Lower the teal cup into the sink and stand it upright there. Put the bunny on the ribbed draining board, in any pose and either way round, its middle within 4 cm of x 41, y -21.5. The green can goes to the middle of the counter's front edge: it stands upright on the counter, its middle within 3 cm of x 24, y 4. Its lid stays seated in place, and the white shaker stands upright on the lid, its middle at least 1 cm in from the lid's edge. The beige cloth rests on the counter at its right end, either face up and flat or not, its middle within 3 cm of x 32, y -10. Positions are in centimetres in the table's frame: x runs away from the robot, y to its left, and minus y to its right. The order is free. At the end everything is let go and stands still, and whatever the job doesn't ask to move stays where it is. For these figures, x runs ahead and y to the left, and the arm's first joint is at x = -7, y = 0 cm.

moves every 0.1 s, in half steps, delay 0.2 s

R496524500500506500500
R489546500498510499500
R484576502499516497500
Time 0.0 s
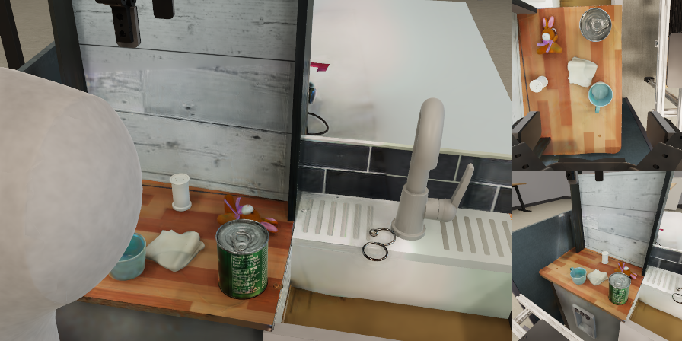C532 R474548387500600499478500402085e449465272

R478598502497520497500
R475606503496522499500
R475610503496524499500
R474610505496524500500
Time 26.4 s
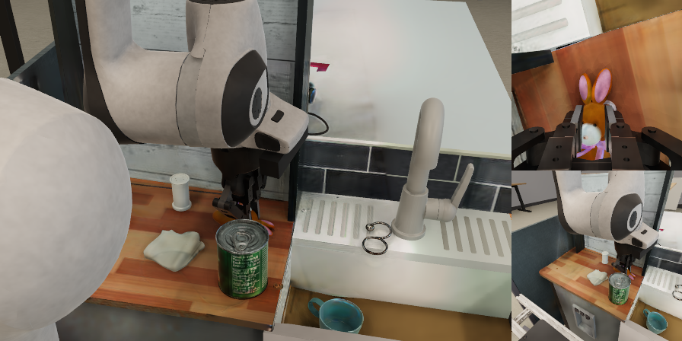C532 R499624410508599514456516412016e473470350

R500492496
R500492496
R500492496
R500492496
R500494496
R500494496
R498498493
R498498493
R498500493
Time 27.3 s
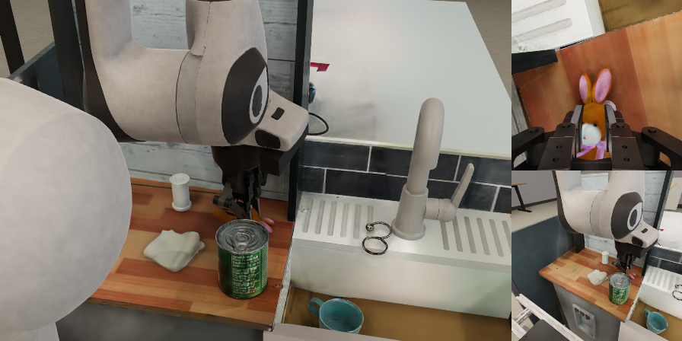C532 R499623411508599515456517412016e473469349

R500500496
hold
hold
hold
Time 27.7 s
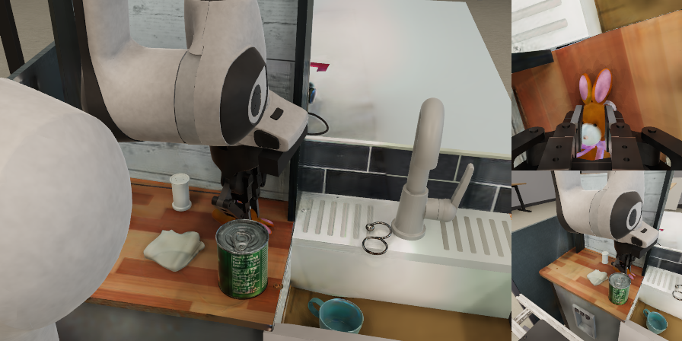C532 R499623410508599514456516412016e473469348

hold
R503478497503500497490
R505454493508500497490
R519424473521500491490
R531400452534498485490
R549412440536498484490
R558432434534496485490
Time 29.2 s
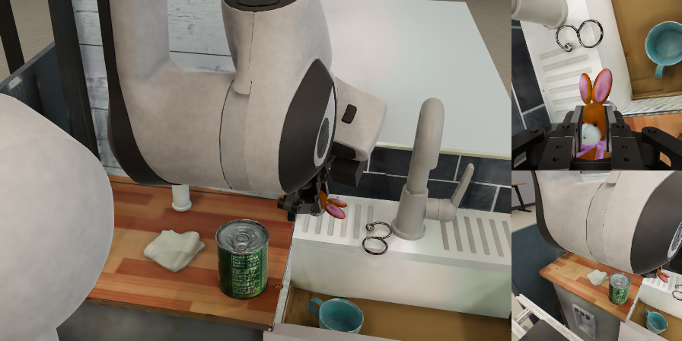C532 R523605396521589540460545421016e478463332

R533558575
R523558569501498503490
R520552564
R517546556
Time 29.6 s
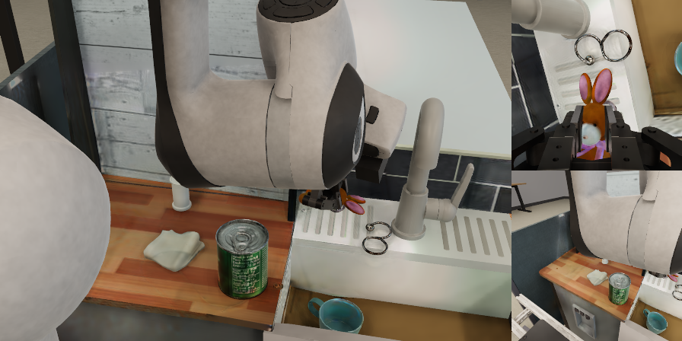C532 R530610405522589540461546420016e483468341

R514546546
R513546537
R510546534
R509542531501502503490
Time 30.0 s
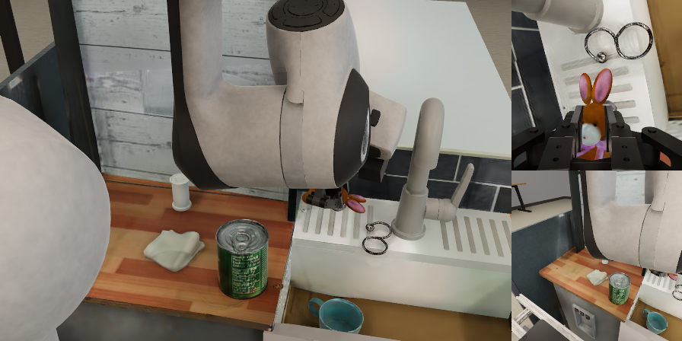C532 R531613410521589540461545420016e486471345

R507542531
R506542528
R506538524
R506536524
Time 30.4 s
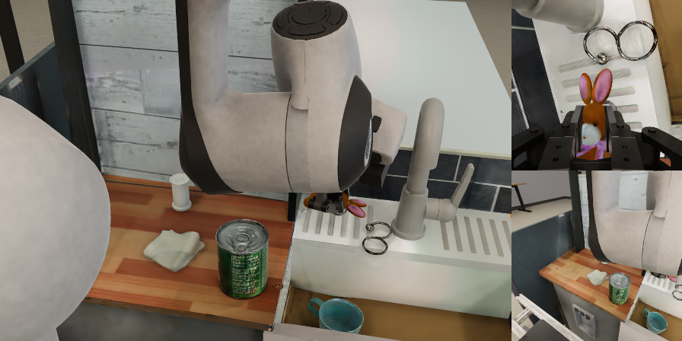C532 R531617411520590539461544419016e487473348

R504534523
R504530523
R504528523
R505524526
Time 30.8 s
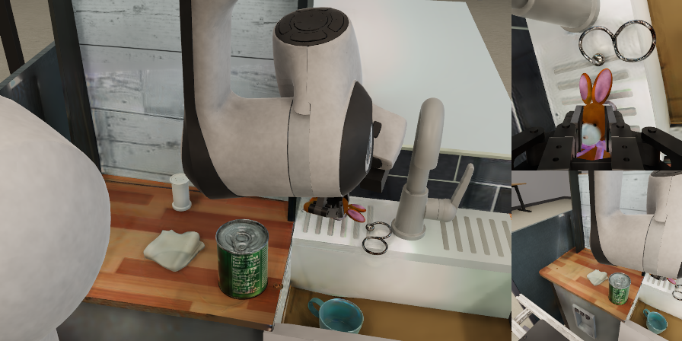C532 R531618411520590539461543419016e488474349

R505524526
R505522526
R504522523
R503524520
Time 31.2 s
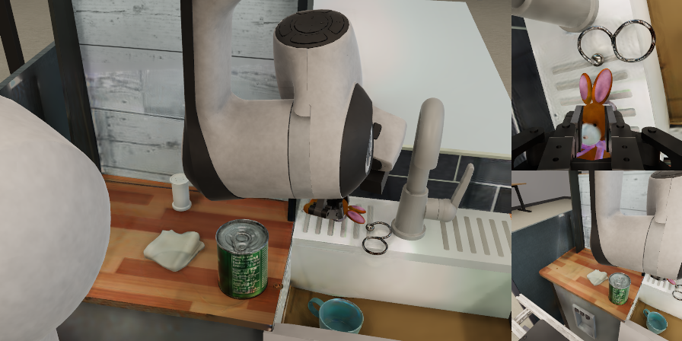C532 R532619411520590539461544419016e488475350

R499522513
R500516506
R499506502
hold
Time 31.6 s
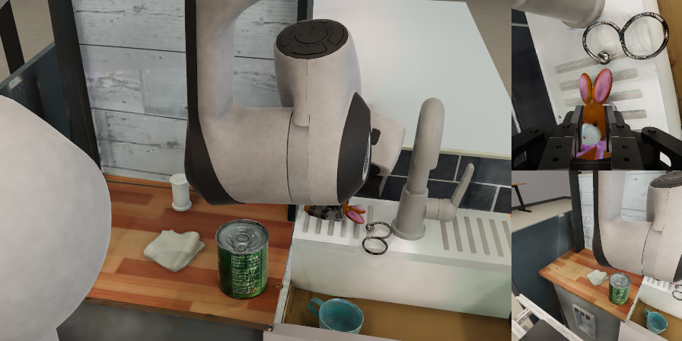C532 R532621414520589541460545420016e490478352

R501492496
R501490496
R500492496
R500492496
R500492496
R500492496
R500492496
R500492496
R500494494
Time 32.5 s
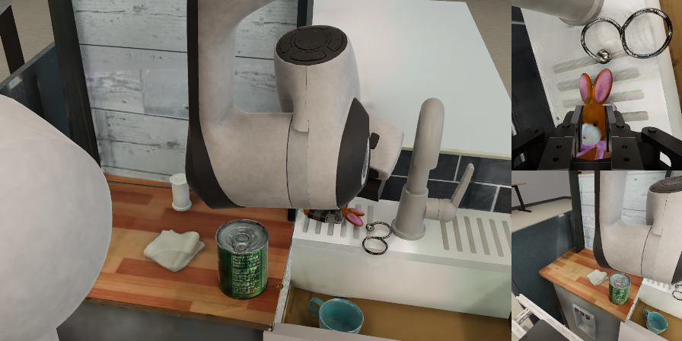C532 R532622415520589541460545420016e490479354

R498498493
R497500490
R497502490
R498502493
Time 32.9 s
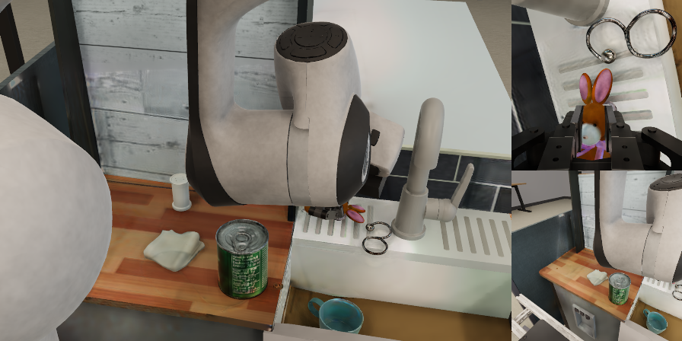C532 R532621415520589541460546421016e490478353

R501500496
hold
hold
hold
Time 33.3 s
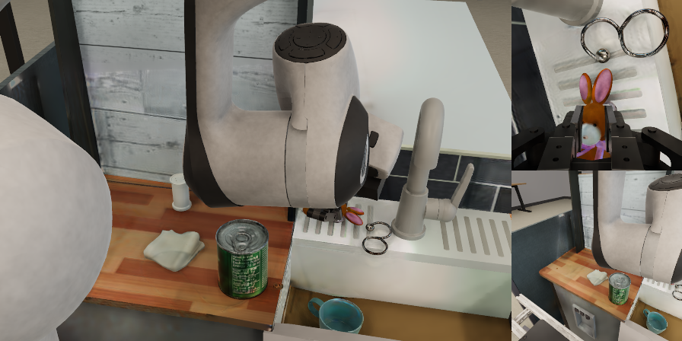C532 R532622414520589541460545420016e490478353

hold
R502500501498500499532
R502500501498500499532
R502500501500500500532
R501500503501500498521
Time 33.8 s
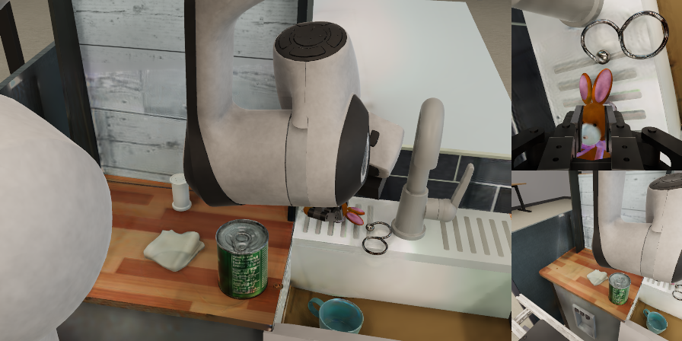C532 R532622414520589540460545420021e489478353

R499502502501500498509
hold
R497502503
R497502501
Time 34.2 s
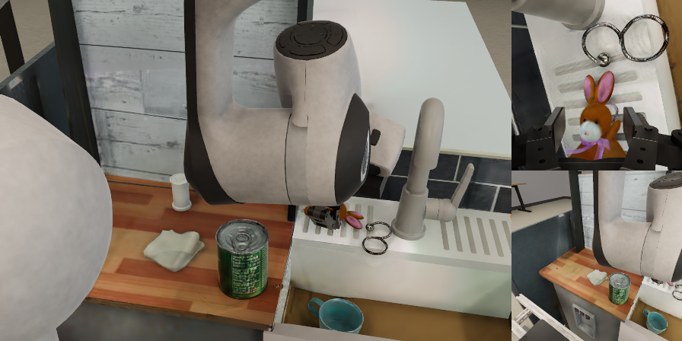C532 R532621414521589540460545420048e489478353

hold
hold
hold
hold
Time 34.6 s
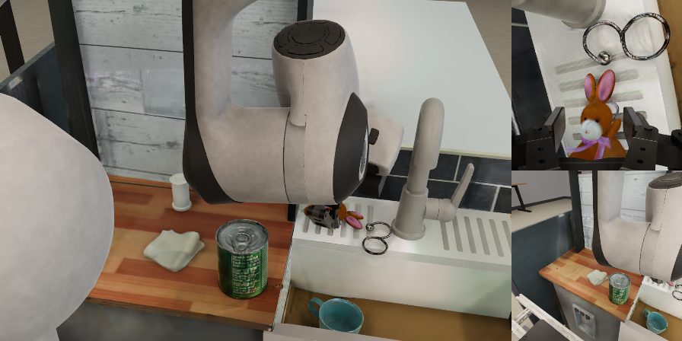C532 R532621414521589540461545420048e489478353

hold
hold
hold
hold
hold
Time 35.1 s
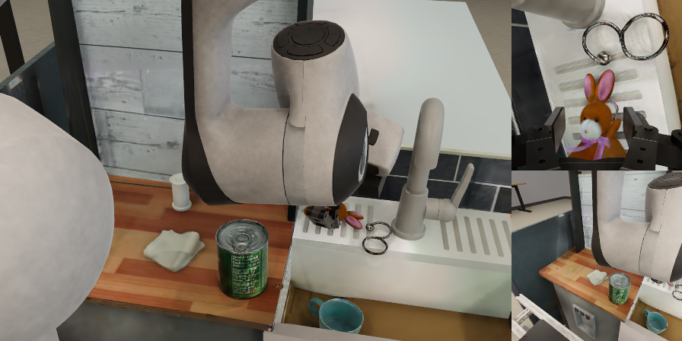C532 R532621414521589540461545420048e489478353

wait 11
R495480492497502501500
R487460478495502502500
R469432452483508506500
R452406424471514508500
R427386405464516510516
R433398423476514508516
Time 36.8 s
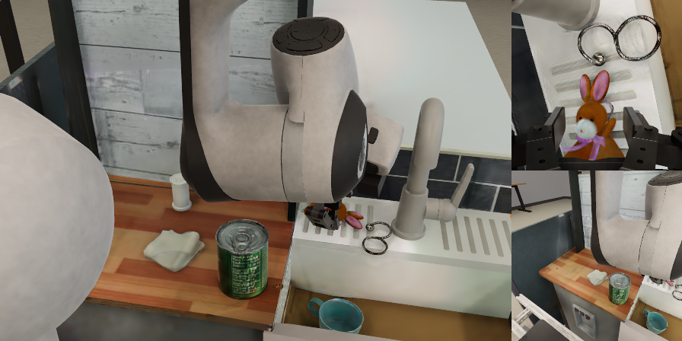C532 R531620411521591536459542419048e487475350

R422400414476514508516
R416424418477514508516
R407442423475512510513
R404450433477508508513
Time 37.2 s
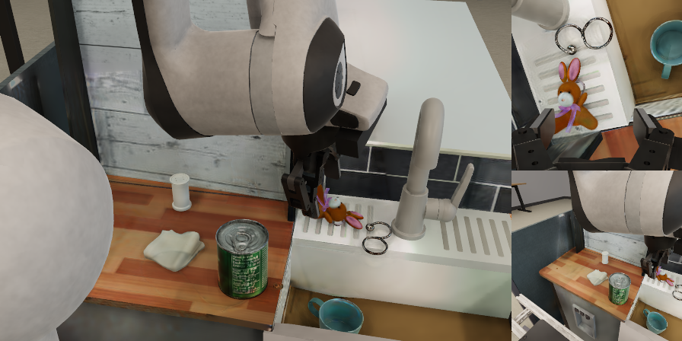C532 R523608403519596522453529417064e476463334

R401466451480506507510
R398478469482504508508
R396488481482504508508
R396502492484504509500
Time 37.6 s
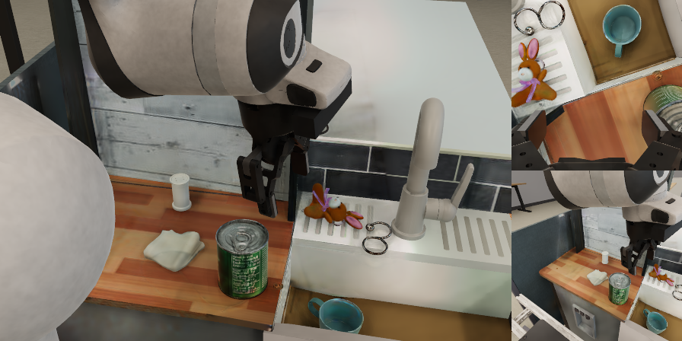C532 R510603396514598512449517416081e466458324

R400510498486502509500
R406516500488502508500
R435512496491504507500
R443520493491504507500
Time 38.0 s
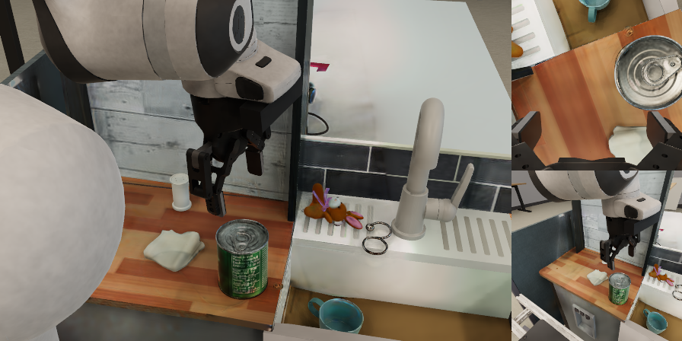C532 R492605397508600505449509414085e462458323

R450526491491502507500
R450530489491502507500
R452528490491500507500
R460524493493500506500
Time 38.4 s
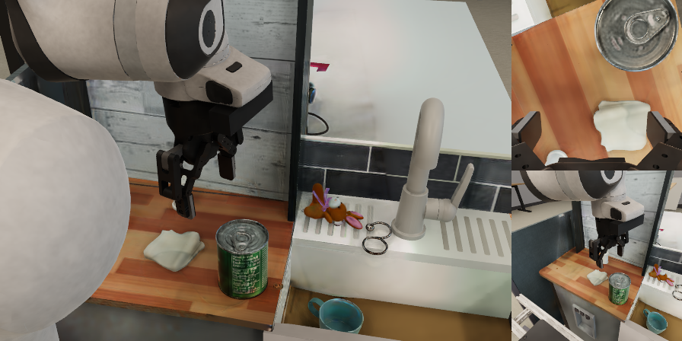C532 R485607398505600504449506414085e462458325

R467518496496500505500
R475514497
R480512497499498504500
R481512495
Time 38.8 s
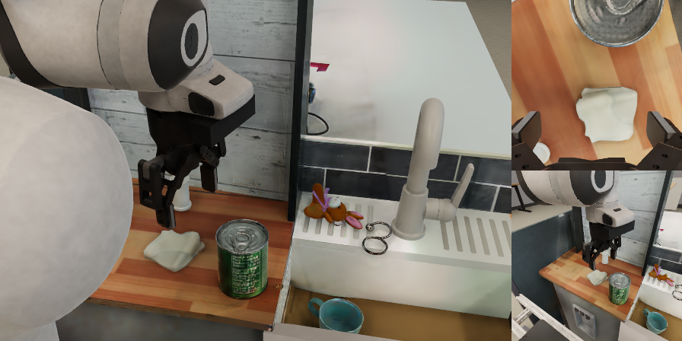C532 R479611397502600501449502414085e462459328

R481514495
R479514492497498503500
R483512494
R488508493
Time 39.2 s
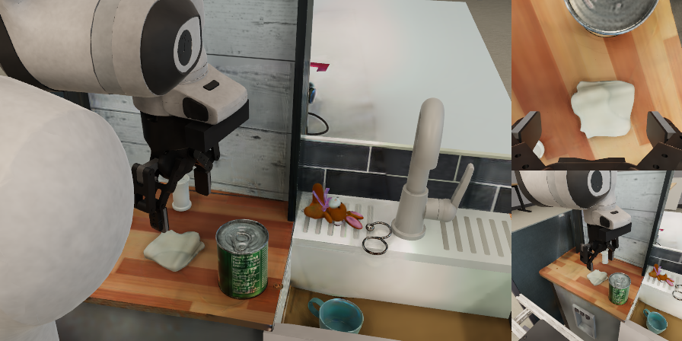C532 R477612397501600501449501414085e462459330

R493504495
R494500498
R494500498
R494500498
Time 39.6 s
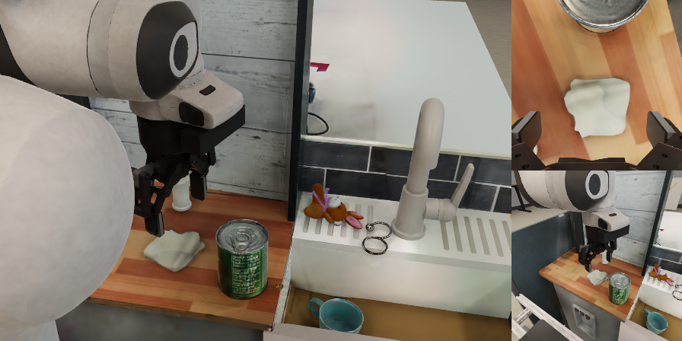C532 R476613396500600500449500414085e462459331

R497500497
hold
R501500496
R504500495
R504500495
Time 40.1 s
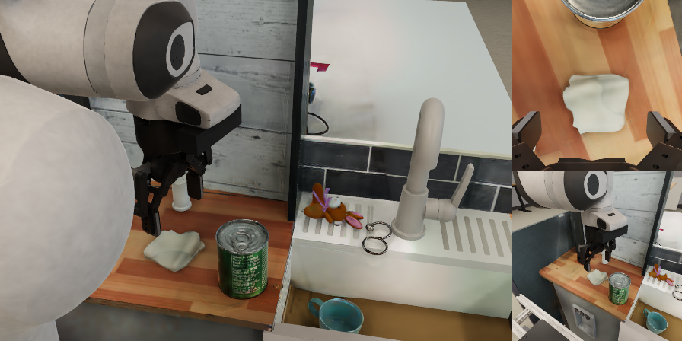C532 R475613396500600500450500413085e461459331

R503500497
hold
hold
hold
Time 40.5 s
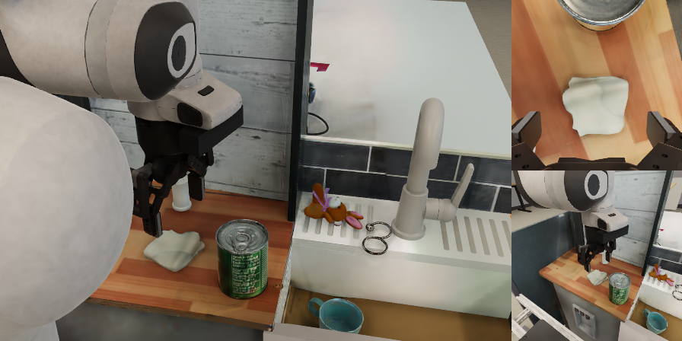C532 R475613396500600500450500414085e462459331

hold
R498520499500496500500
R497538501
R497538501
R499546504
R502546507503496499500
R505542510
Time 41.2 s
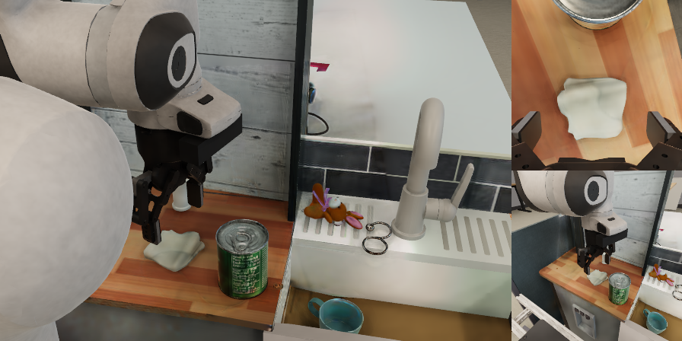C532 R474617395499600499450499413085e463461335

R506538511
R508530512
R508526514
R507524516
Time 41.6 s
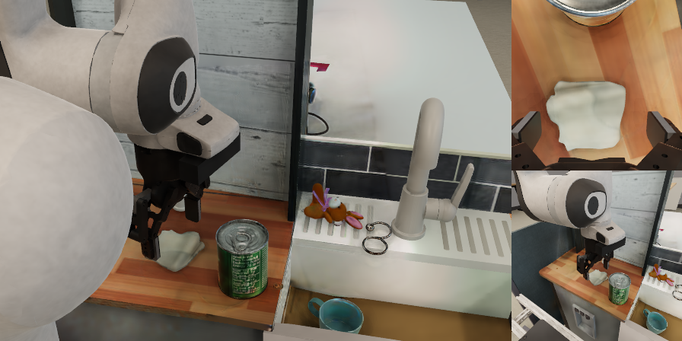C532 R474622394499600499452499412085e465463340

R504524517
R504526517
R502520518501500496492
R502514516501500496492
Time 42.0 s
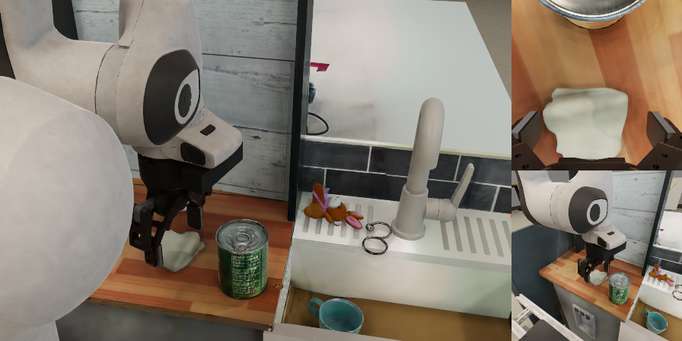C532 R475625394498600499452499412085e466464343

R502510518501500496492
R502506516
R504504517
R503504514
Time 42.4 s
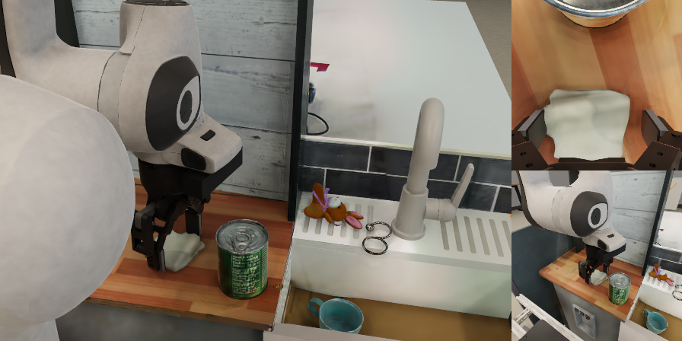C532 R474626394499600499453498412077e467466345

R503504514
R501504509
R500504504
hold
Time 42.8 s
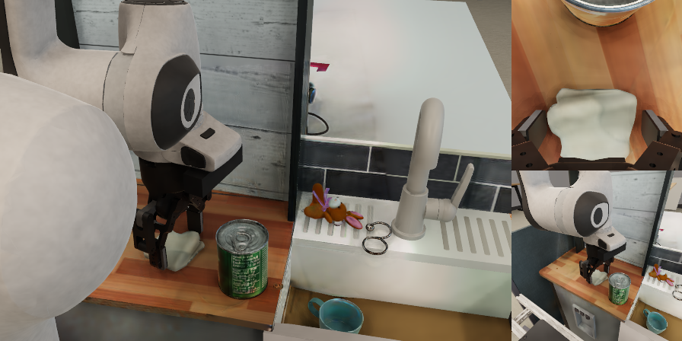C532 R475627396500600500453500412077e466466346

hold
hold
hold
hold
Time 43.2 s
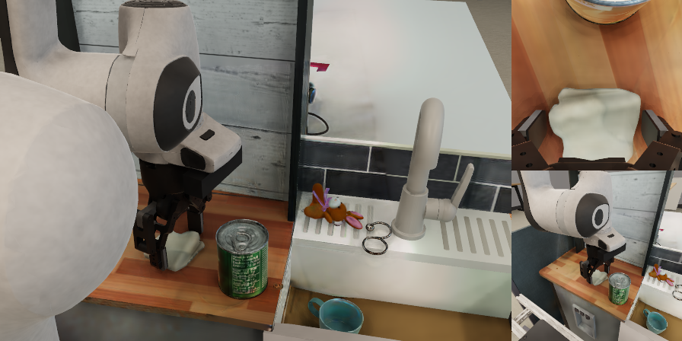C532 R475627396500600500452500412077e466467347

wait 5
R500498500500500500492
R500498500500500500492
R500498500500500500493
hold
hold
hold
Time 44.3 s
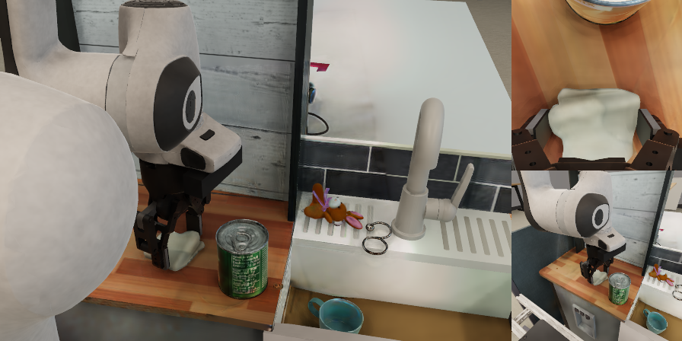C532 R475627396500600500452500412069e466467347

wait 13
R500498500500500500473
R500498500500500500473
R500498500500500500473
R498502495497500501478
R498504493497500501478
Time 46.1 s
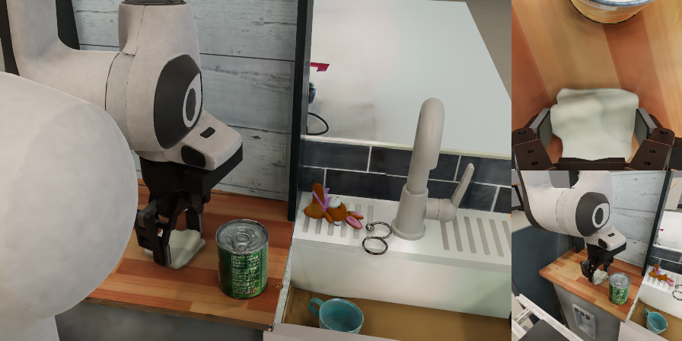C532 R475627397500600501452501412064e466466347

R498504493497500501478
R498504495
R498502495
R497502497
hold
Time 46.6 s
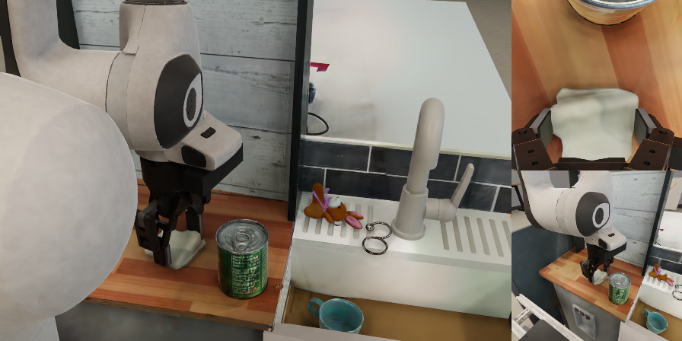C532 R475627396500600500452500412064e467466346

hold
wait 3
R504484501502506501490
R506464502503512499490
R516452508504526500490
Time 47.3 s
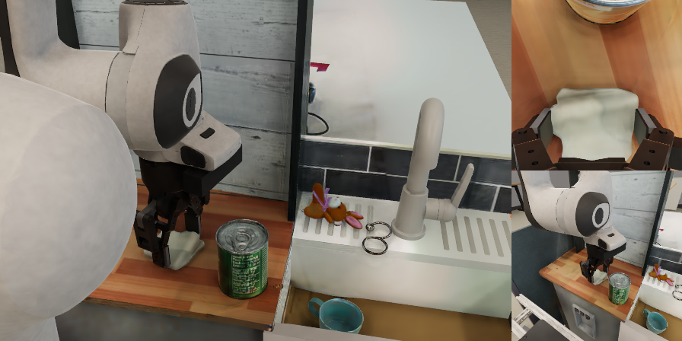C532 R475627396500600500452500412064e467466346

R522442515505540498490
R531444520507548498490
R538450523507552498490
R551462524506554500490
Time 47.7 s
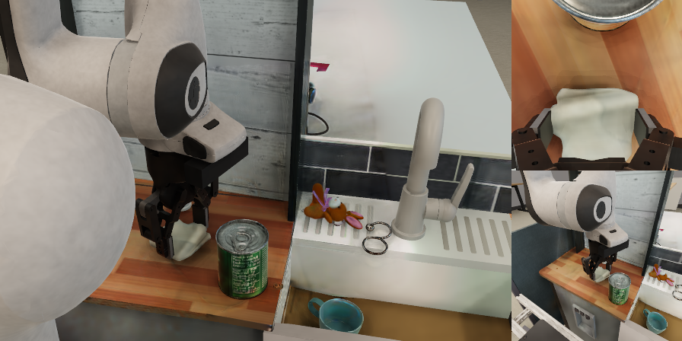C532 R477623398500600501442501418064e466464343

R561470526504554501490
R573484522501554503490
R580494516499554502490
R562498511499540502490
